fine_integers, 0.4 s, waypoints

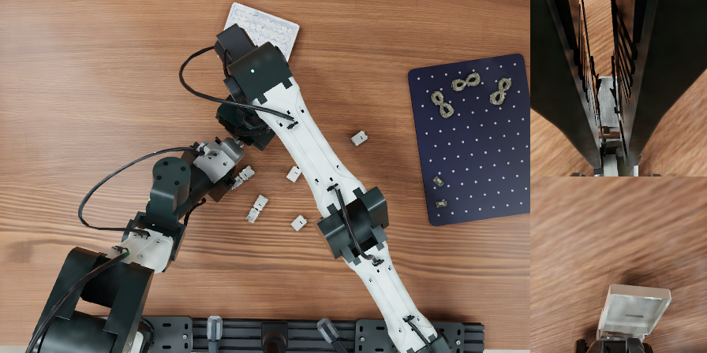R 364 70 26, -35 24 -90, -57 -82 1, 10. L 344 86 16, 61 -57 -56, -68 -73 0, 15. Camera 294 17 894, 0 1 -100, 2 -100 -1
36444,6967,2603,-28171,8771,6321,967,34392,8551,1571,23273,-9232,12425,1474

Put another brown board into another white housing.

36350,6815,2435,-28146,8816,6376,2467,34188,8642,1287,23507,-9103,12188,672
